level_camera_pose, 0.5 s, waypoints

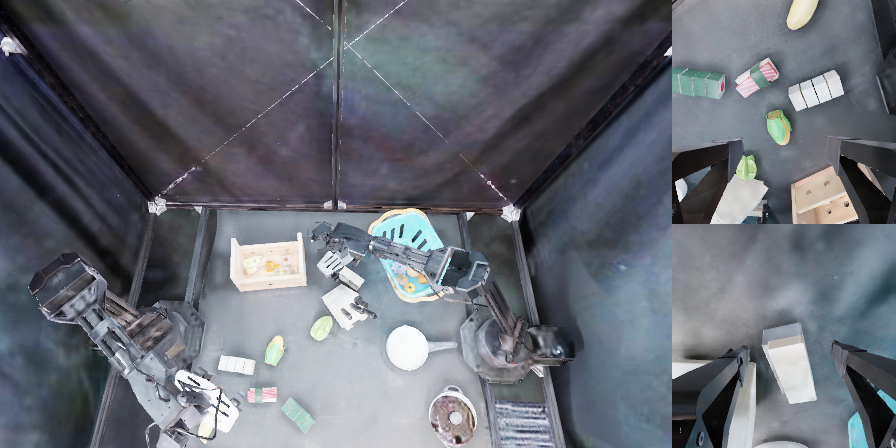R 46 1110 376, 9 99 -9, 75 -1 66, 64. L -228 924 41, 11 98 18, -86 0 52, 64. Camera 1142, 1 90 43, 100 -2 0
R512777344509599491575499566064 L443731260511598518414500552064

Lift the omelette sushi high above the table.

R511781343509599491575499567064
